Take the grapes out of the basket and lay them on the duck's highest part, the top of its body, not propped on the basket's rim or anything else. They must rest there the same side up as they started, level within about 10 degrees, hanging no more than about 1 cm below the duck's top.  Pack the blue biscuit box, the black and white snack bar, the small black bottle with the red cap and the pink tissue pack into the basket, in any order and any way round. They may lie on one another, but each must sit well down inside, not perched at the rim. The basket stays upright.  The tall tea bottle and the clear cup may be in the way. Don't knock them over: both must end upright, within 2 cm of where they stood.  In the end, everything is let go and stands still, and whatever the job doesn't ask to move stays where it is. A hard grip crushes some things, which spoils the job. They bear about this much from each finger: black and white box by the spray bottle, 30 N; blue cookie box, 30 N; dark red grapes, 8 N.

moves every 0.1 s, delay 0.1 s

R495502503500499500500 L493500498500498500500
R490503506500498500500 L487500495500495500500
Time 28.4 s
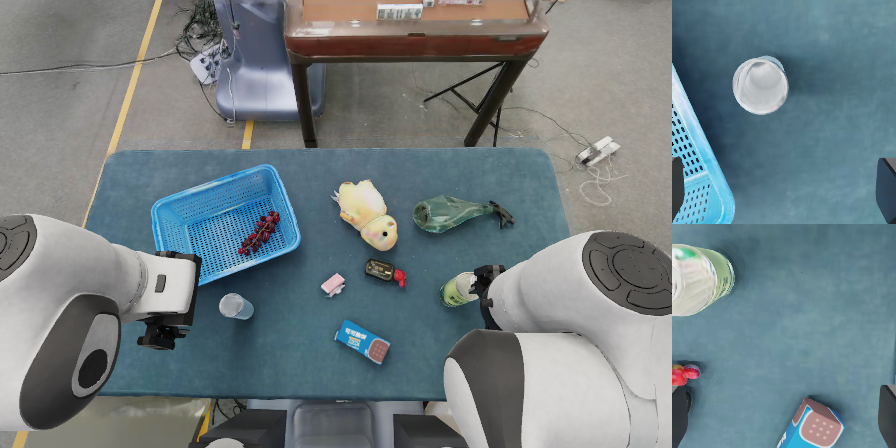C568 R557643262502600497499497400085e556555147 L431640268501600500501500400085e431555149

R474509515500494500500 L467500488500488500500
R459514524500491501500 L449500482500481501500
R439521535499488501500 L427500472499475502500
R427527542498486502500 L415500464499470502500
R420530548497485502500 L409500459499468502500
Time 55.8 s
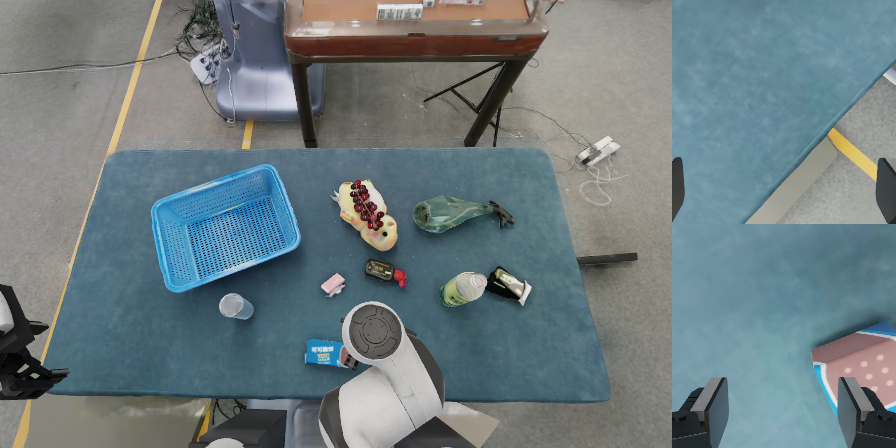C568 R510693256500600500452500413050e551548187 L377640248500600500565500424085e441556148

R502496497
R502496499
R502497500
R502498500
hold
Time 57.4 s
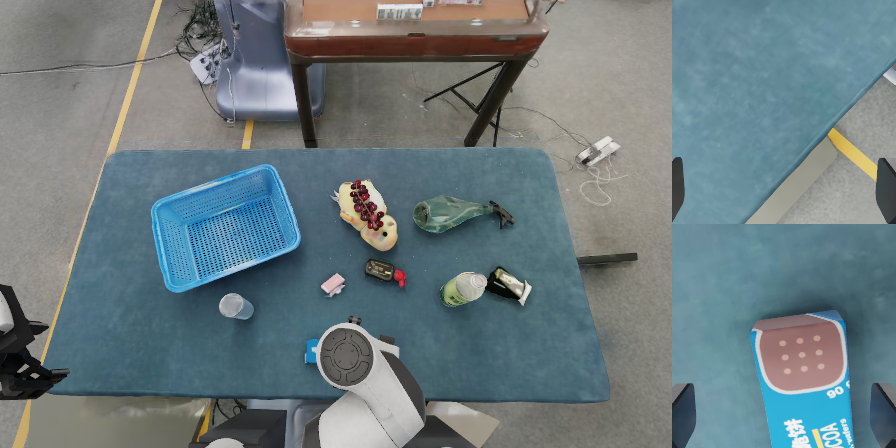C568 R500693248500600501478501402078e550548185 L377640248500600500565500424085e441556148

R475518502498490500500
R484515506499494500500
R489512507
R490511507
R491510507
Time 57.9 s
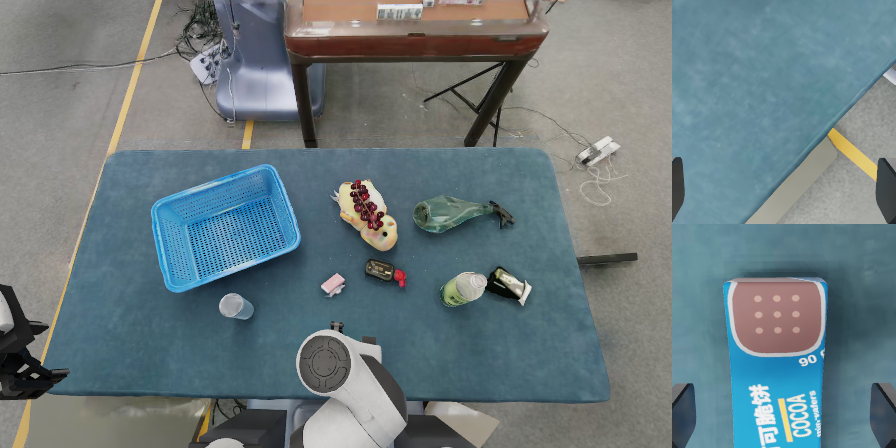C568 R494695246500600500488500401078e546548189 L377640248500600500565500424085e441556148

R491510506
R491510506
R491510506
R491510506
R491510506
R492510505
R495510503
R498508501
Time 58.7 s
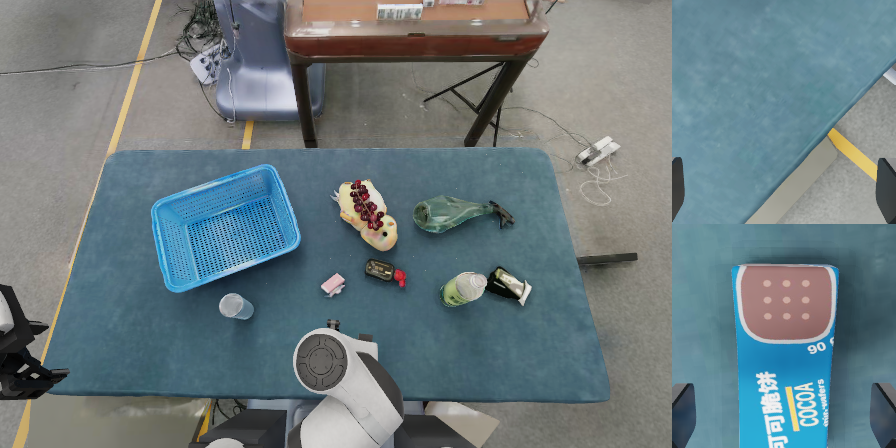C568 R492696248500600501490501400078e545549191 L377640248500600500565500424085e441556148

R500505501
R502503500
R502502500
R502502500
R502502500
R502502500
R503502500
R503502500
R502502500
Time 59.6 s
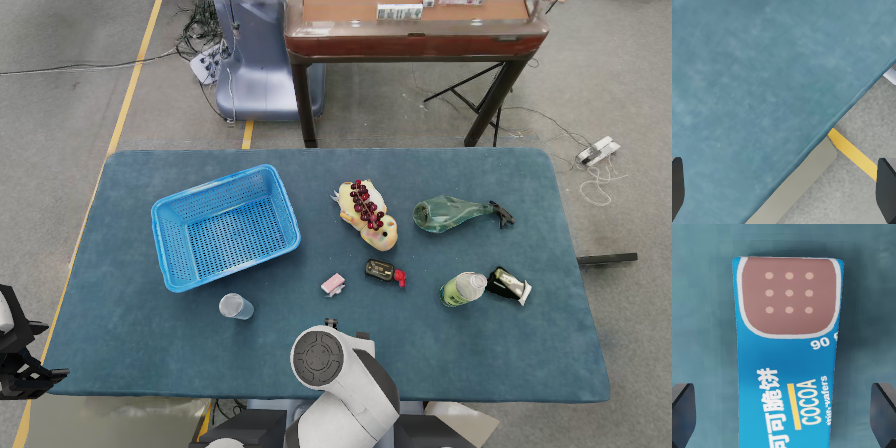C568 R491697248500600500491500400078e544549193 L377640248500600500565500424085e441556148

R502502499
R502502499
R502507499
R502512499
R501522499499502500500
R502531499499503500500
R502532499499503499500
R502530499499503499500
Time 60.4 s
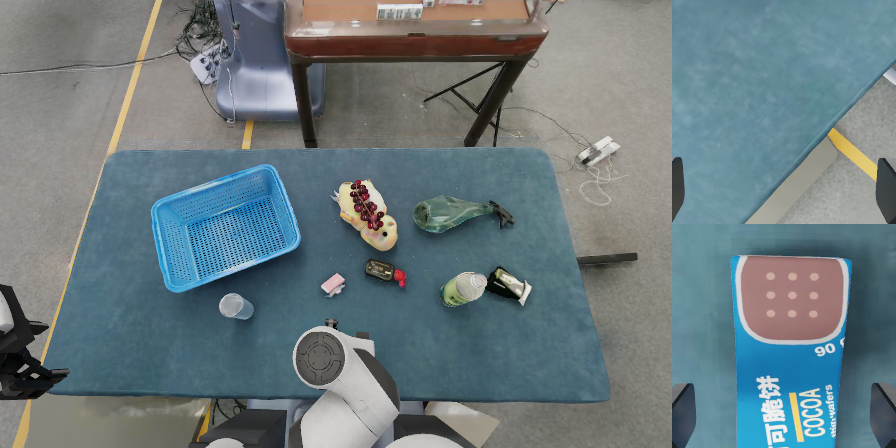C568 R491702248499600501491501400078e541550197 L377640248500600500565500424085e441556148

R501523500499503499500
R500517501499503499500
R499509502
R499505501
R499501501501502500472
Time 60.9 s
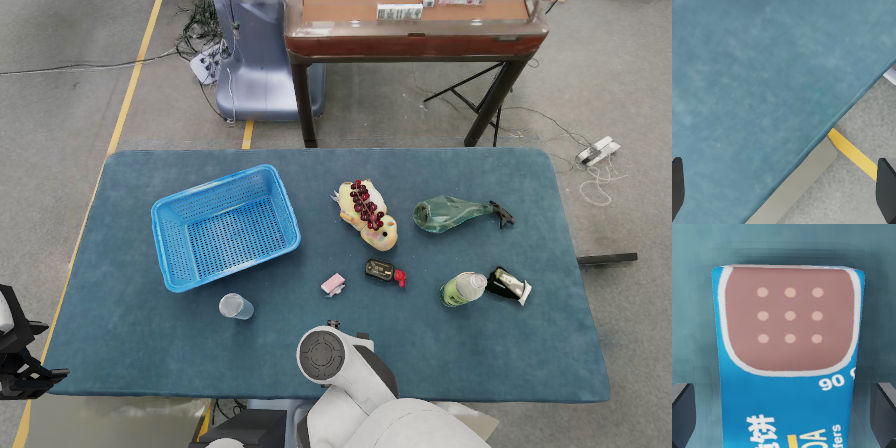C568 R492710248500600499491499400078e537553205 L377640248500600500565500424085e441556148

R500500500501502500472
R500500500501503500475
R501501499500503500489
R501501499
R501501499
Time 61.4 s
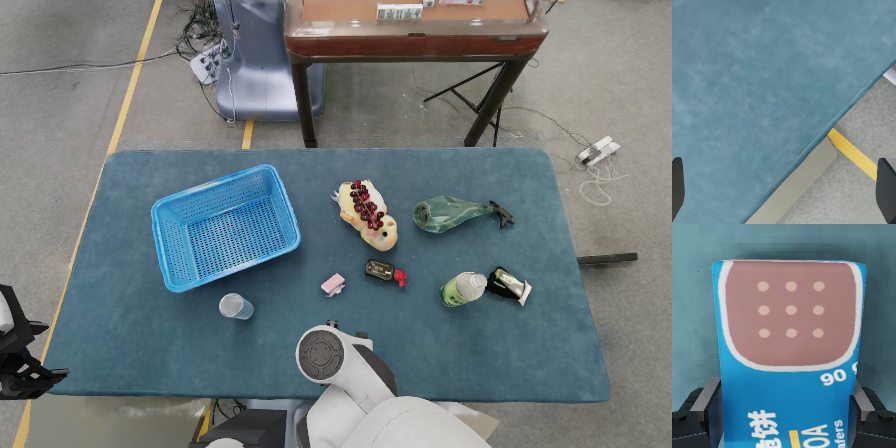C568 R491709248500600500490500400050e536553205 L377640248500600500565500424085e441556148

R501501499
R501501499
R501501499
R501501499
R501501499
R501493499
R501485499
R501466499
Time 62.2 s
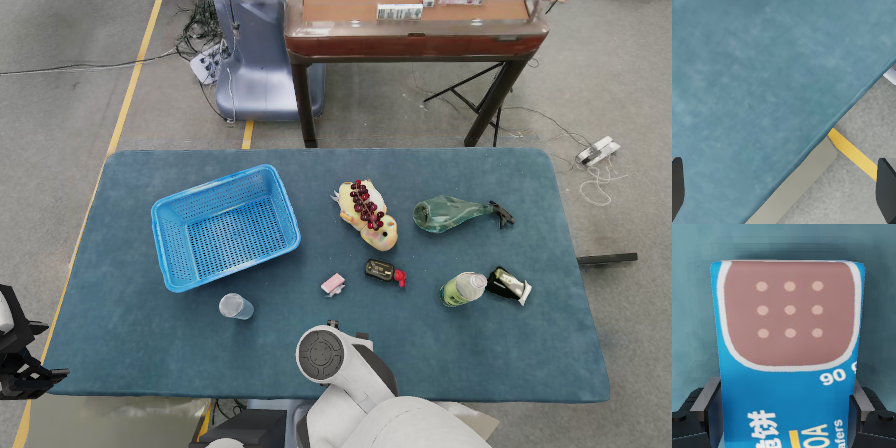C568 R491709248500600500488500401050e537553205 L377640248500600500565500424085e441556148

R501447499
R501440499
R501441498502497500500
R503456496502497500500
R504473494
